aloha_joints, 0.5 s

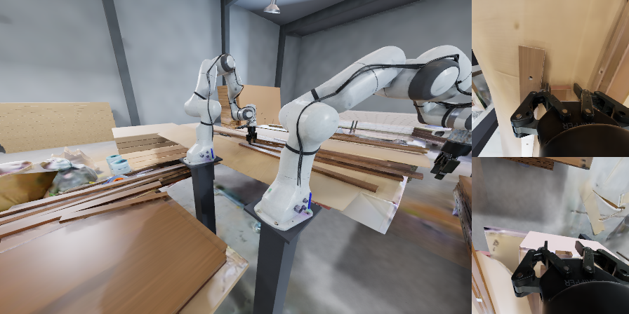R joints -38 54 10 -66 -5 116 -129, 645 -707 405, -1 10 -100, -99 -15 0, 71. L joints 25 22 -19 -139 5 160 83, 492 348 350, 1 -9 -100, 99 14 0, 64. Camera -492 -571 737, 61 71 -36, 76 -65 1
[0.431, 0.378, -0.337, -2.420, 0.089, 2.784, 1.444, 0.73, -0.664, 0.942, 0.180, -1.161, -0.086, 2.023, -2.250, 0.81]

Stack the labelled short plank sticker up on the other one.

[0.411, 0.354, -0.352, -2.426, 0.080, 2.768, 1.417, 0.23, -0.665, 0.944, 0.182, -1.159, -0.085, 2.024, -2.251, 0.81]
